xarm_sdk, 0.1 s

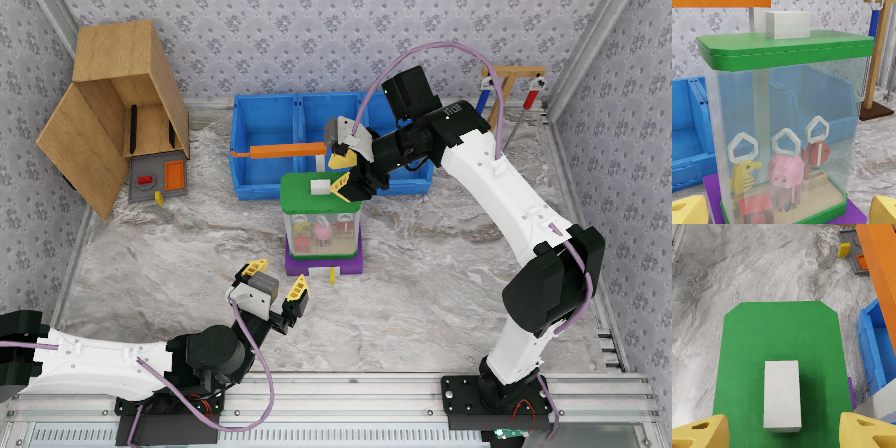R 308 -4 291, -1 81 -59, 100 2 1, 45. L 168 88 204, 91 -43 0, -43 -91 1, 64. Camera -153 -5 943, 49 0 -87, 0 -100 0
right.set_servo_cartesian([308.1, -3.7, 291.1, 178.9, -54.2, 92.2])
right.set_gripper_position(405)
left.set_servo_cartesian([167.6, 87.6, 203.9, 57.4, -89.6, 97.4])
left.set_gripper_position(576)

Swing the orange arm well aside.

right.set_servo_cartesian([315.5, 3.8, 296.7, 179.9, -53.0, 83.6])
right.set_gripper_position(407)
left.set_servo_cartesian([167.7, 87.5, 204.1, 57.6, -89.6, 97.3])
left.set_gripper_position(579)
